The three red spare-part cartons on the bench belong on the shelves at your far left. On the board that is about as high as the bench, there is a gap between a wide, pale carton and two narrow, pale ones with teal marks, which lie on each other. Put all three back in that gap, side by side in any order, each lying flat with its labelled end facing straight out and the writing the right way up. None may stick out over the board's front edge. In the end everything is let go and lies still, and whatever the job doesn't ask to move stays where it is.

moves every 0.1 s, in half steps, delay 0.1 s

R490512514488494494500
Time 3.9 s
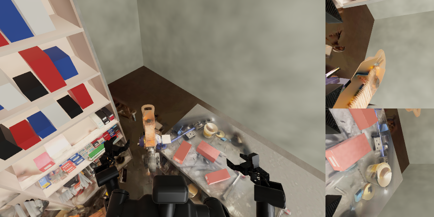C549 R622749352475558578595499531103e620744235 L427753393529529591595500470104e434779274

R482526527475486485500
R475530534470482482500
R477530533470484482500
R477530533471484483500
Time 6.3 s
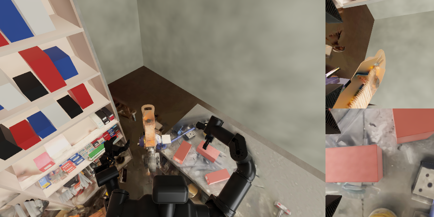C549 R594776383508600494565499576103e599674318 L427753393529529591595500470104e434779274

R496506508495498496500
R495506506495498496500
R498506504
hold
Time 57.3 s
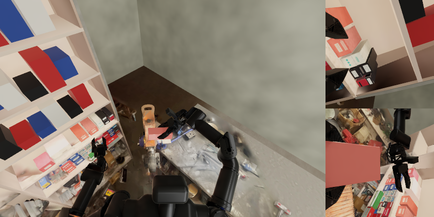C549 R491733384423558473484523596065e587690330 L370769399463515592590532531056e386745255

R484474509501500504490 L555474484502522520507
R486474507 L544480486501518516505
R486476505 L543484485500518514500
R486476507 L555472484504524519500
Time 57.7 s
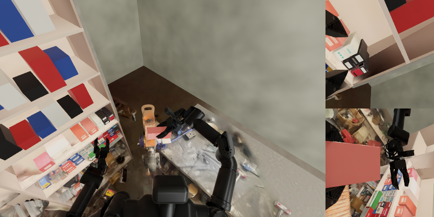C549 R489732385423557473484523596065e584690331 L379764396474510596589542519062e385741250

R485476506501500504490 L544480486503518515500e502492479
R485474506 L543484485500518514500e502492479
R484474509 L554474482503522518500
R487476506 L541476486503518515500
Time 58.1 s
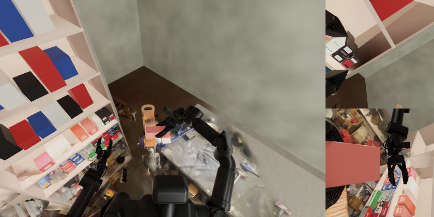C549 R487731386422557473484524596065e582690331 L390759394489505599585553507062e384738246

R486476505501500504490 L541482486501518516507
R486474507 L553472485504522519507
R485474506 L544478489502518513506
R491478504 L543480488500518514500
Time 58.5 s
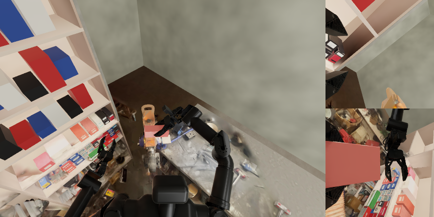C549 R485730387422557473484524596065e579690332 L399753391502502600578562497067e383734244

R496480501 L555472484504524519500
R498480501 L544476486503518515500e502496489
R497482499 L543480488501516516500e502496492
R497482499 L553468485504522519500
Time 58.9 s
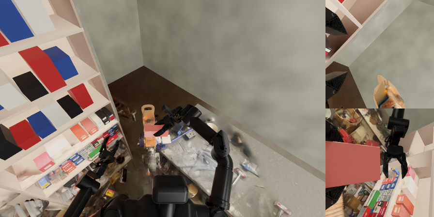C549 R484729387422556473484524596065e579689332 L409749389516501599569571488069e383732242

R498486501 L543474488505518514500
R498492501 L541478489503518515500
R500494500 L556472486504524519500
L544472489503518515500
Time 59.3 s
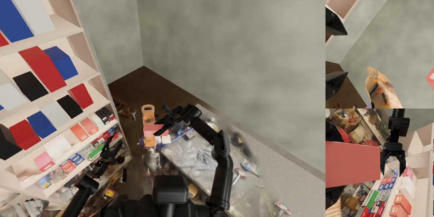C549 R484727387421556473484523596065e579689332 L419743386530502595558579480069e382730241

L543476488503518515507
L555472484504522519507
L544476489503518515505
L545474488503518515500e497500509
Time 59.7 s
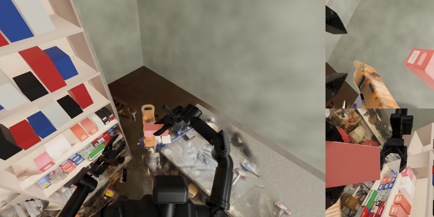C549 R484727387421556473484523596065e579689332 L429738383543504590545586475074e381727243

L556470486505524521500e494500516
L544468489506518515500
L543468492506518515500
L556468486504524519500
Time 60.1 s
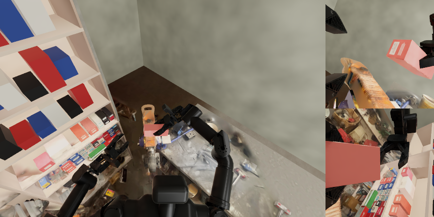C549 R484727387421556473484523596065e579689332 L438733381554508584531591471075e380726245

L546470490505518514500
L546470490505518514500
L557468485504524519500
L545470488506520515500
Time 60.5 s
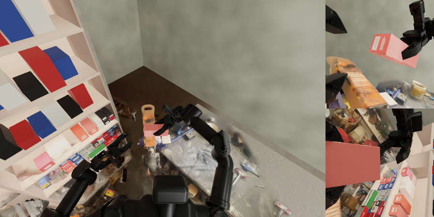C549 R484727387421556473484523596065e579689332 L448728378565514575516594470075e378724250

L542472490506518515500
L544476489504518517500
L546468490505518514500
L527482493503512508500
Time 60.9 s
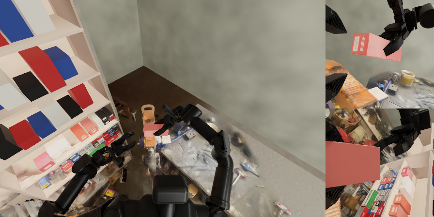C549 R484727387421556473484523596065e579689332 L457723375572519566501596471075e375721256

L523484494503510508507
L521488495501508509507
L523484494503510508506
L519488496502508506500
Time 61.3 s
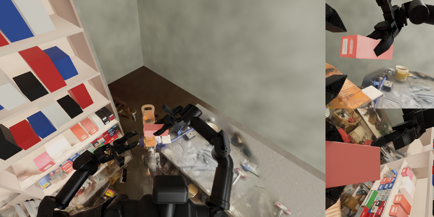C549 R484727387421556473484523596065e579689332 L462720374576523561493596473080e374718261

L513490498501506504500
L512490499501504504500
L510492498501504504500
L510492498502504503500
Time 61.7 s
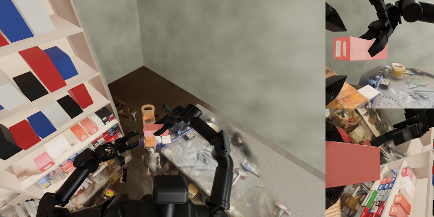C549 R484727387421556473484523596065e579689332 L464719373577525558489596473081e374717264

L510492498502504503500
L509492499502504503500
L506494498
L503498501
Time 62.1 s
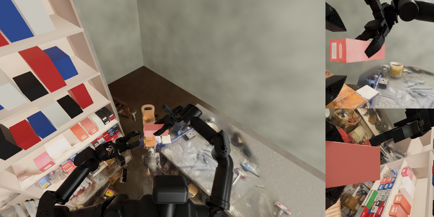C549 R484727387421556473484523596065e579689332 L466718373578526556486596475081e374716266

hold
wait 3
L520502518500498500500
L538504534503494501500
L557514536
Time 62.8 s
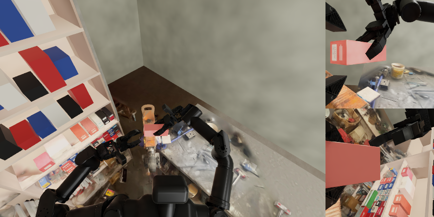C549 R484727387421556473484523596065e579689332 L468717376577525558487596475081e373714269

L561520536
L561526536
L559526537
L548524530
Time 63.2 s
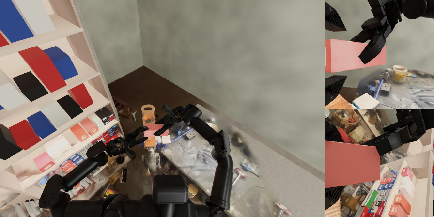C549 R484727387421556473484523596065e579689332 L479720384577525559487596476081e374707281

L538520523
L521514512498502501460
L509508503498502501460
L500504500497500499460
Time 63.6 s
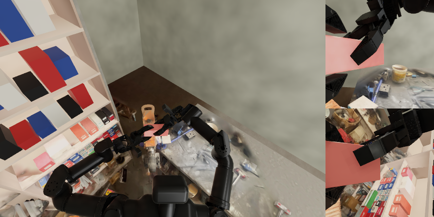C549 R484727387421556473484523596065e579689332 L486722388577526558486596476066e375703289

L500502500499500498460
L500500500500500500460
L500500500500500500460
L500500500500500500460
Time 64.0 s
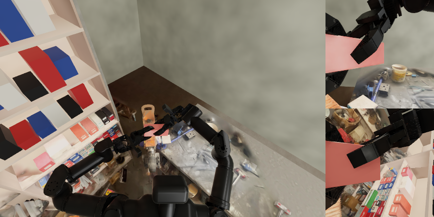C549 R484727387421556473484523596065e579689332 L486723388577526558486596476054e376703289

hold
hold
R497502499498500501524
R497502499498500501524
R500502500500500500522
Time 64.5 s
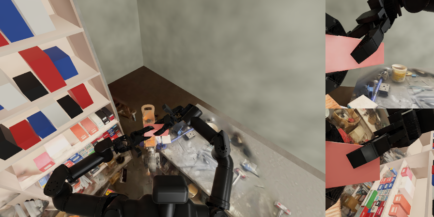C549 R483726387421555473483523596073e579689332 L486723388577526558486596475054e376703289

R505510504501502497510 L499492503
R505510504 L499492503
R504506502 L501492502
R503504501 L500494500
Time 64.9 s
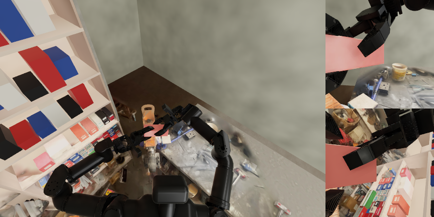C549 R483726387421555473483523596089e579689332 L486724388577526558486596475054e376703289

R503504501 L500496500
hold
hold
R516490506
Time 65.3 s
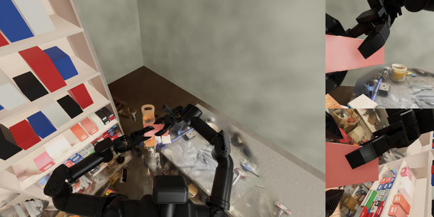C549 R484726387421555473484523596089e579689332 L486723388577526558486596475054e376703289

R532478512
R540470519
R539468517
R535472515
